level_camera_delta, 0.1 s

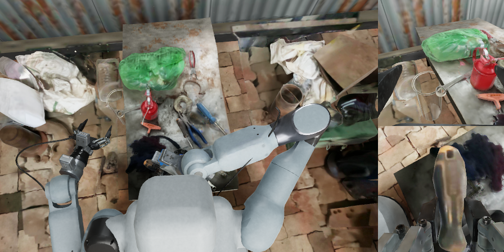R -116 1099 226, -48 86 15, 35 3 94, 27. L -353 1047 398, 25 27 93, 96 2 -27, 101. Camera 1276, 0 94 34, 100 0 0

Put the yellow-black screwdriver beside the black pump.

R485524477499490499473
